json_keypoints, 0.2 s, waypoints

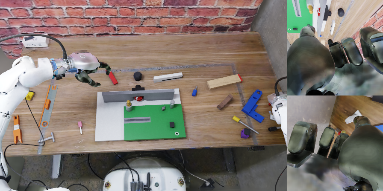R 458 -648 78, -9 -23 -97, -94 34 1, 33, tips 42 -140 240, 42 -183 241, 32 -140 150, 53 -143 142, 67 -149 120. L 535 167 310, -8 -38 -92, 80 -57 17, 45, tips -9 140 240, -10 197 238, 4 149 142, 22 153 132, 41 162 118. Camera 0 22 1123, 48 -2 -88, -5 -100 0
{"right": {"points": [469.5, -620.1, 193.9, 483.3, -656.9, 77.4, 433.6, -638.8, 77.8], "thumb": [41.7, -140.0, 239.7], "index": [42.0, -183.2, 241.1], "middle": [31.6, -140.3, 150.0], "ring": [53.2, -143.4, 142.3], "little": [67.0, -149.2, 119.7]}, "left": {"points": [544.1, 212.7, 420.3, 560.7, 148.3, 315.2, 508.3, 185.7, 304.3], "thumb": [-9.2, 139.8, 239.9], "index": [-9.7, 197.2, 238.5], "middle": [4.1, 149.1, 142.0], "ring": [22.1, 153.5, 132.5], "little": [40.8, 162.1, 118.0]}}

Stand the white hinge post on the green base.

{"right": {"points": [469.8, -625.5, 189.9, 482.9, -663.3, 73.8, 433.7, -644.5, 74.1]}, "left": {"points": [544.0, 212.6, 420.3, 560.6, 148.4, 315.2, 508.4, 185.7, 304.3], "index": [-9.7, 197.3, 238.5]}}
